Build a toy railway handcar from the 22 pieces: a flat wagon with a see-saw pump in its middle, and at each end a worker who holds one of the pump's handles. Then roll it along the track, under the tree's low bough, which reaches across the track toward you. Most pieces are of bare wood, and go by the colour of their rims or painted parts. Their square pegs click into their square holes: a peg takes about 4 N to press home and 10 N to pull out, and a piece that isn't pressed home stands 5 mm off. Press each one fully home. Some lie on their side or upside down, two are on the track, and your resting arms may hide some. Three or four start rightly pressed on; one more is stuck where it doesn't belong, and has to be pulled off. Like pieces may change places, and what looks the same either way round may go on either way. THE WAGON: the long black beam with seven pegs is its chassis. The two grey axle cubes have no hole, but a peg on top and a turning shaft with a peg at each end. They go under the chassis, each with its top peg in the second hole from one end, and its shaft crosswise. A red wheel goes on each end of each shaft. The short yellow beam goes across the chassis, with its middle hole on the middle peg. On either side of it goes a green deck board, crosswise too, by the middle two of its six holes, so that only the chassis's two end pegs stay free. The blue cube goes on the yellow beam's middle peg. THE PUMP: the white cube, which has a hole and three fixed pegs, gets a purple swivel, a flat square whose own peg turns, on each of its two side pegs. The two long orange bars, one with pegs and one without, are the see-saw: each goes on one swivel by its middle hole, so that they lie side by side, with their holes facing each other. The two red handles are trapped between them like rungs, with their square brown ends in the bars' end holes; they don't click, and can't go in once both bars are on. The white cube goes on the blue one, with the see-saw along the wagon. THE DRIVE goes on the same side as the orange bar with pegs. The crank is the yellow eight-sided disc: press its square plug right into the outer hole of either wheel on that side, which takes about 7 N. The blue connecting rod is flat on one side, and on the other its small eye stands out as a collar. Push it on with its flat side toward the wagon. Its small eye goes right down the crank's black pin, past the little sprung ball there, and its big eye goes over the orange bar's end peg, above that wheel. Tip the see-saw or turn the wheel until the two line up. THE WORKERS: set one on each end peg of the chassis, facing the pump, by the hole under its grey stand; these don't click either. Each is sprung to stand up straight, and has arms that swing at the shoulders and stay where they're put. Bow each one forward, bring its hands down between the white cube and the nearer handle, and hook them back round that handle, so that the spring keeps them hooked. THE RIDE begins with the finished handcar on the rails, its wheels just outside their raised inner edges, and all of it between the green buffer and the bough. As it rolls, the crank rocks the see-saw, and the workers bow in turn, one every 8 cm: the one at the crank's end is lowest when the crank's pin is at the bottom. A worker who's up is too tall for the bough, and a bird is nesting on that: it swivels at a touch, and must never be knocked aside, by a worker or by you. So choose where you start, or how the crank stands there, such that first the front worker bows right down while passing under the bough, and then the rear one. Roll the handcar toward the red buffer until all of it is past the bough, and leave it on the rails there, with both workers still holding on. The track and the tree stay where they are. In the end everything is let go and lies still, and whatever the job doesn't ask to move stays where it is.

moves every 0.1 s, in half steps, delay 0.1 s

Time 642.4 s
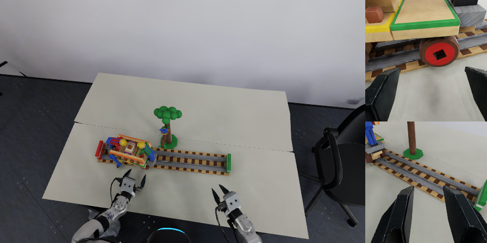C560 R535724307455527585589501546030e570715226 L452757333530525592594507467068e417719261

L513500511497500488500
L513500511497500488500
L507498509499498490500
L505494506501498494500
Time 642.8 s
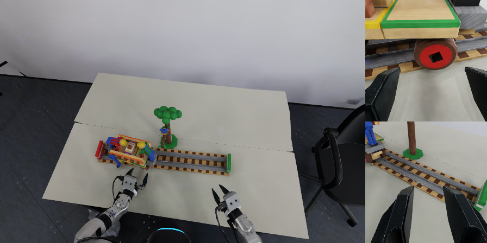C560 R535724307455527585589501546030e570715226 L454758334531526591594501467068e419720262

L502492504
L502492502
L502492502
L502492502
L502492502
L502490502
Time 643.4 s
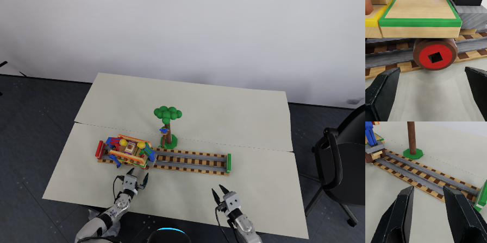C560 R535724307455527585589501546030e570715226 L454758334531525592595500468068e419721262

L502492500
L502496500
hold
hold
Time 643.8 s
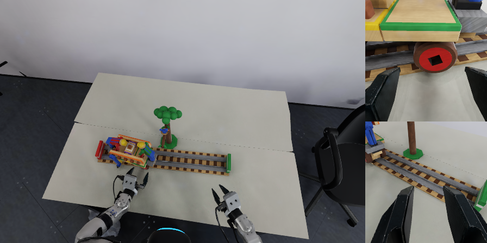C560 R535724307455527585589501546030e570715226 L454758335531525592595500468068e419721262

hold
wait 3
L507502509
L514504519
L510504519
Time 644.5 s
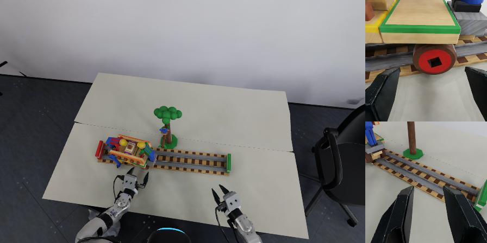C560 R535724307455527585589501546030e570715226 L455757336531523592595499468068e420722263

L506506516498498502500
L506506516
L508506517
L506508516
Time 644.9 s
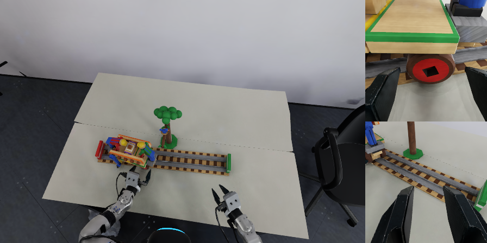C560 R535724307455527585589501546030e570715226 L457758339531524592595499468068e421723265

L503508514
L506508516
L503506512
L501504506
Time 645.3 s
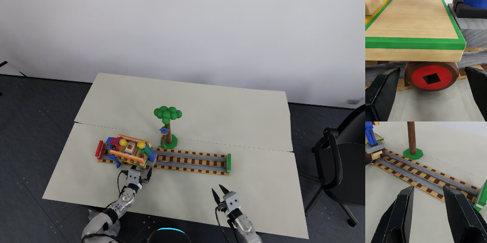C560 R535724307455527585589501546030e570715226 L458759341530524592595499469068e423724266

L500504502
hold
hold
hold
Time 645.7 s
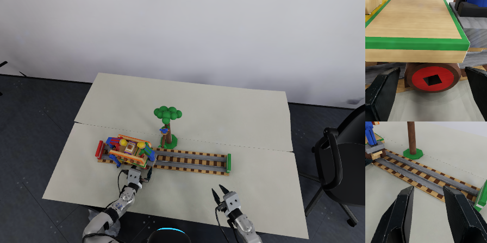C560 R535724307455527585589501546030e570715226 L458759342530524592595499469068e423725267

hold
hold
hold
hold
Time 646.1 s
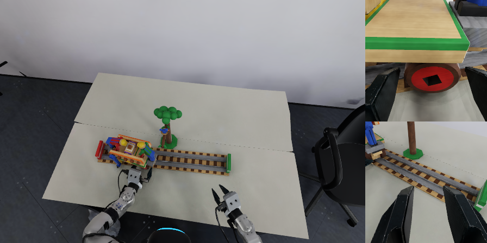C560 R535724307455527585589501546030e570715226 L458759342530524592595500469068e423725267

hold
L500500500500498500495
L500498500500498500495
L500498500500500498490
L502498500500500498490
L500498500502500498490
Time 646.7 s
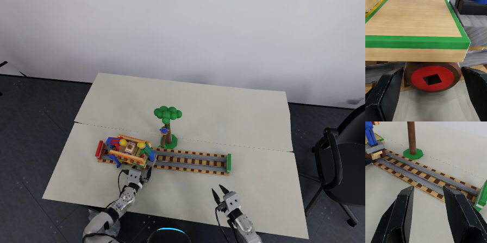C560 R535724307455527585589501546030e570715226 L458759342530525592595500469059e423725267

L500498500502500500490
L500498500502500500490
L502498500500500500490
L502498500500500498495
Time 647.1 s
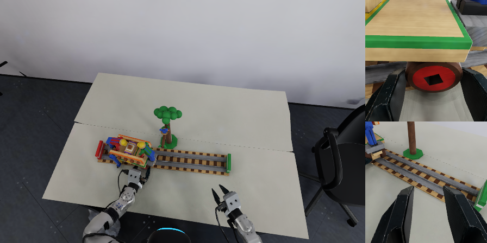C560 R535724307455527585589501546030e570715226 L458759342530525592595500470051e423725267

L502498500500500498495
L502498500500500498495
L502498500500500500505
hold
hold
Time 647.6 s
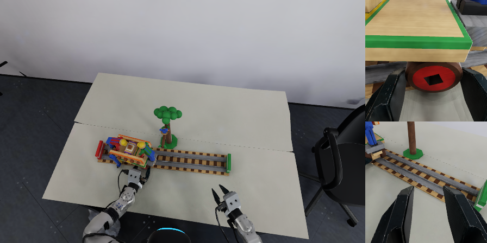C560 R535724307455527585589501546030e570715226 L458759342529525592595500470051e423725267

hold
hold
L502490500
L502482500
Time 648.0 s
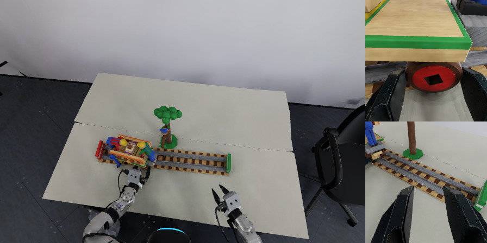C560 R535724307455527585589501546030e570715226 L458759342529525592595500470051e423724267

L502476500
L502470502
L503470506506500497500
L505476510506498495500
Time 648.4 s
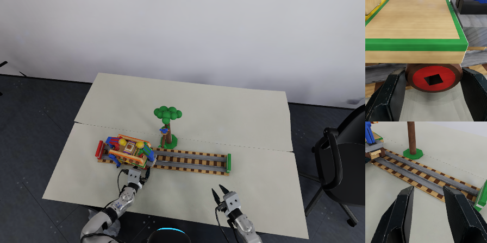C560 R535724307455527585589501546030e570715226 L457758341529528592595500470051e422723267

L508478517506490495500
L510480523506484495500
L510480525508482497500
L506482524508482497500
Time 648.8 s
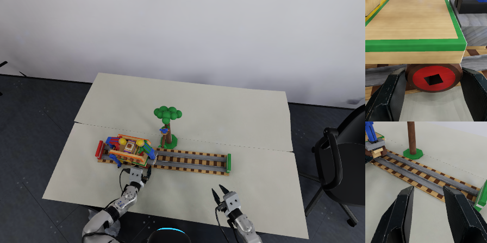C560 R535724307455527585589501546030e570715226 L459757343524527593597499476051e424724268

L502482524506482499500
L500484524506482499500
L498484524506482499500
L496484522506484499500
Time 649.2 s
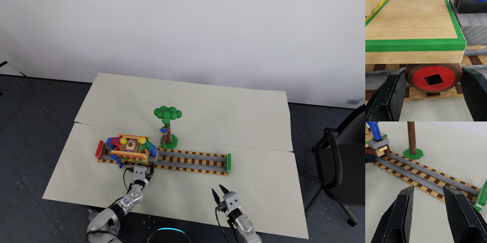C560 R535724307455527585589501546030e570715226 L461757345516528595599499483051e426725270

L496484517506490501500
L493482513506494499500
L495482511508496499500
L495482509508498499500
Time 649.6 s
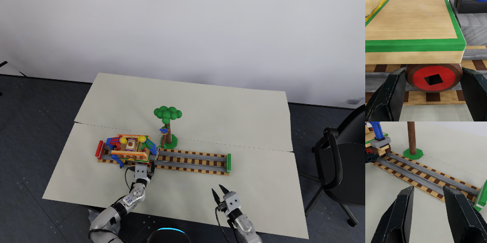C560 R535724307455527585589501546030e570715226 L461757347512528595599500488051e428726272

L495482509508498499500
L497482508506498499500
L495482509506498499500
L495484509506498499500
L495482509508498499500
L495482509508498499500
L497482508508498499500
L495482509506498499500
L497482508506498499500
L497482508506498497500
L497482512508498497500
L498482516508498497500
L498486518508498499500
L499490514506498499500
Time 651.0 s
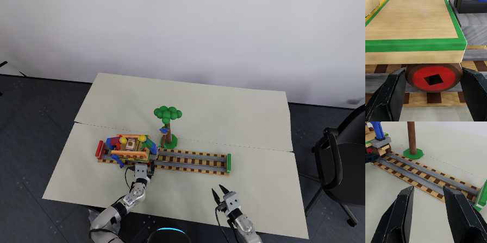C560 R535724307455527585589501546030e570715226 L461758347511528595599500488051e429727272

L499494510506498499500
L499496506508498499500
L500498504508498499500
L500500502506500499500
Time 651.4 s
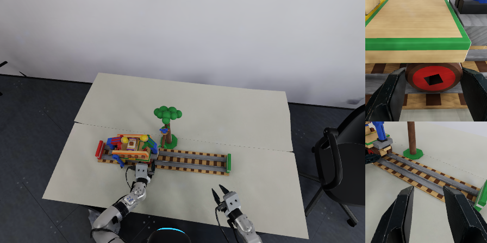C560 R535724307455527585589501546030e570715226 L461759348511526596599500489051e430727272

hold
hold
hold
hold
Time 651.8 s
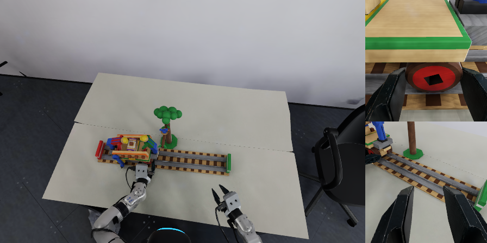C560 R535724307455527585589501546030e570715226 L461759348511526596599499489051e430728272

hold
hold
hold
L500498502500500500514
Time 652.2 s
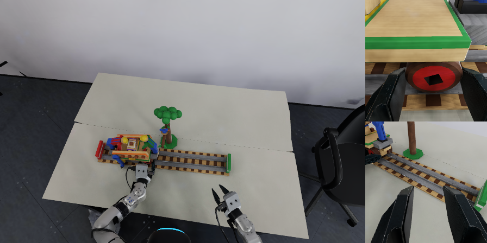C560 R535724307455527585589501546030e570715226 L461759348511525596599500489051e430728272

L500498500500500500513
L502502500498500500509
hold
L498498482
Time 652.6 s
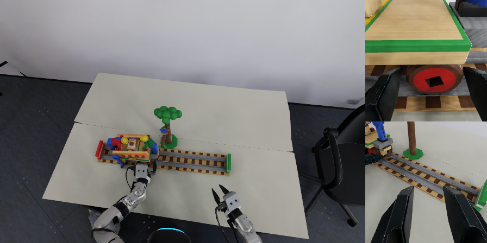C560 R535724307455527585589501546030e570715226 L461758348511524596599500489063e429728272

L497494466
L500490454
L501488452
L500484454504504516500
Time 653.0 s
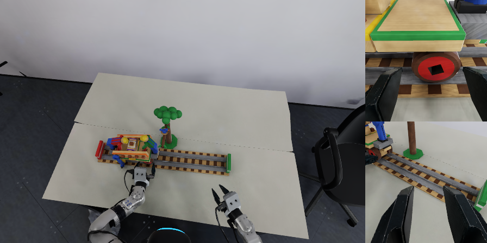C560 R535724307455527585589501546030e570715226 L460757343510525596599500489063e427726269

L496480458507504529500
L488478457508506539500
L479480454506506544500
L471480453506506544500
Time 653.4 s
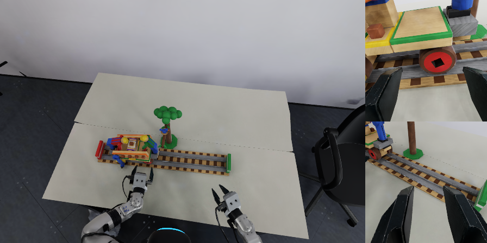C560 R535724307455527585589501546030e570715226 L457752336508521597597520488063e421721266

L469480453506506544500
L464482457506506544495
L462482459506506544495
L459484466506506544490
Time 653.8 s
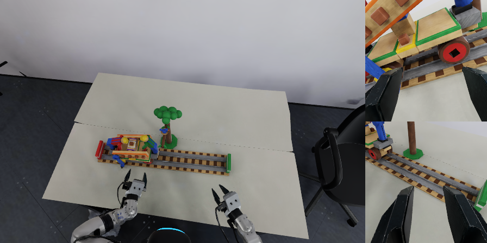C560 R535724307455527585589501546030e570715226 L451748330506517598590542487061e417715263

L455486470506506544490
L454490476506506544490
L452494479506504544490
L452498485506504544490
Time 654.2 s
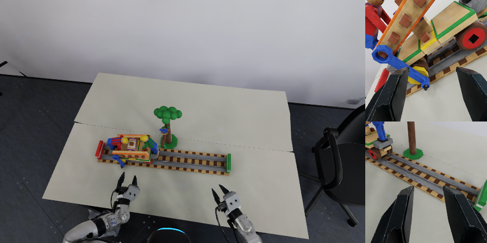C560 R535724307455527585589501546030e570715226 L442744326506513599574566487046e414707259

L449500489506504546490
L443502497507504548492
L442504502507502548495
L442508508507502548500
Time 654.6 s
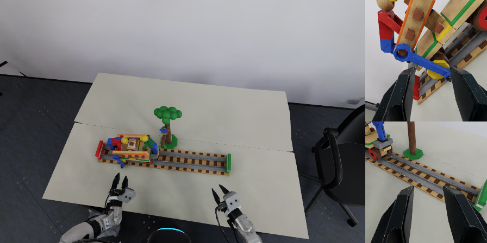C560 R535724307455527585589501546030e570715226 L435743326507508599555583490034e413704258

L443512512507502548500
L442516520507502548500
L446518525507502548500
L449520535506502546500
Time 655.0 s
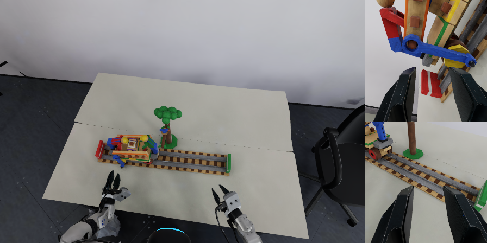C560 R535724307455527585589501546030e570715226 L427744329508503600532595494034e414705259

L452520539504500544500
L459518532503498534500
L466514527503498526500e507528505
L474512525500498520500
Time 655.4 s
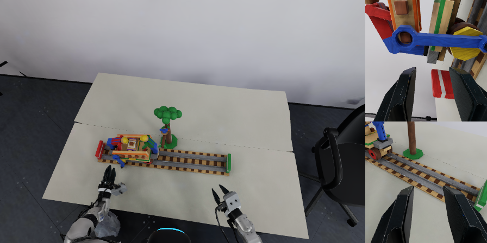C560 R535724307455527585589501546030e570715226 L423746335510502599515599497034e415710261

L478504526502498516500
L480500524503496514500
L482504518503496512500
L481504516501496510500
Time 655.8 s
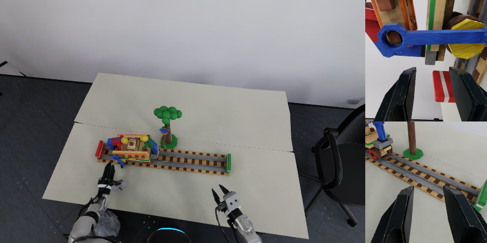C560 R535724307455527585589501546030e570715226 L421748340511501599506600498034e417714263

L481504514501496510500
L483506514501496510500
L485506511499496508500
L484504506499496506500
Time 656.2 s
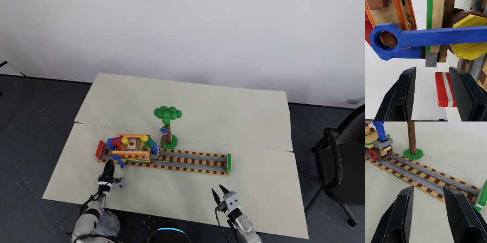C560 R535724307455527585589501546030e570715226 L421748343511500599502600500034e418715265

L486504499
L488504497
L490504497
L488504497
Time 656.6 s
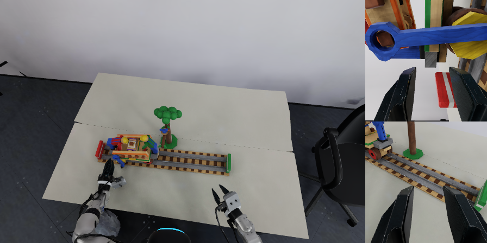C560 R535724307455527585589501546030e570715226 L420748343511500599501600499034e418716265

L488502497
L488502497
L488502497
L488502497
L488502497
L488502497
L488502497
L490502497
L492502499
L492502499
L494502499
L494500499
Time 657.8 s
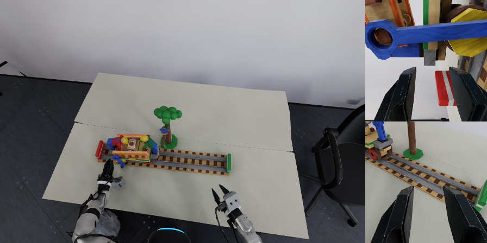C560 R535724307455527585589501546030e570715226 L419748343510501599500600499034e418716265

L496500498
L496500498
L496500498
L494500499
L494500499
L494500499
L496500498
L496500498
L496500498
L495500515
L495500529500500500500
L495500531
L496502524
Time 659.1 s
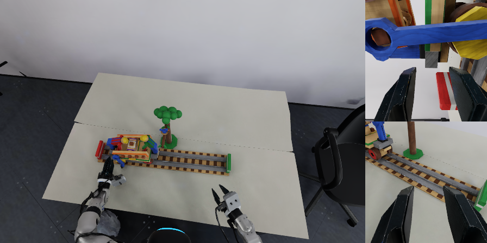C560 R535724307455527585589501546030e570715226 L419748347510500599501600500034e420717267

L498502522498502502500
L500502522
L498502518
L498502516
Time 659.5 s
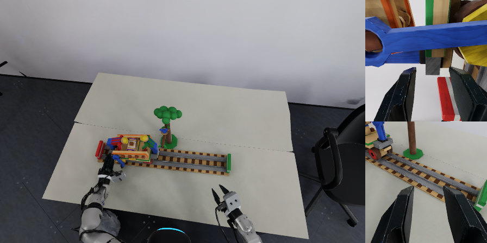C560 R535724307455527585589501546030e570715226 L419748351511500599501600500034e423719271

L502502516
L502502516
L501502512
L501502508
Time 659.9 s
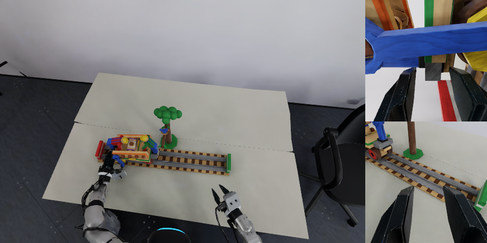C560 R535724307455527585589501546030e570715226 L419748353511500599500600500034e425720273

hold
hold
hold
L504500502
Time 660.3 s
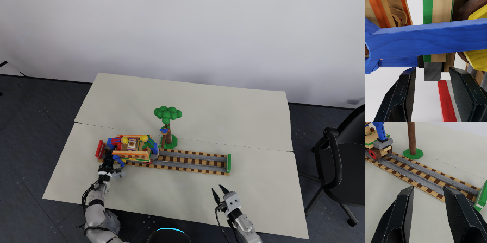C560 R535724307455527585589501546030e570715226 L419748353511501599500600499034e425720273

hold
hold
hold
hold
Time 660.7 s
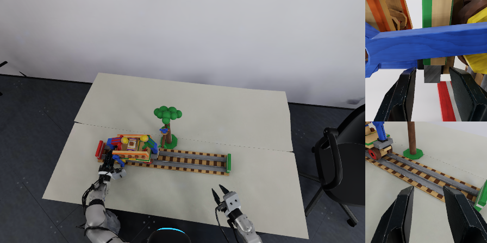C560 R535724307455527585589501546030e570715226 L419748353511501599500600499034e426721273

L500500500500502500495
L500500500500502500495
L500500500500500500495
L502500500500500500495
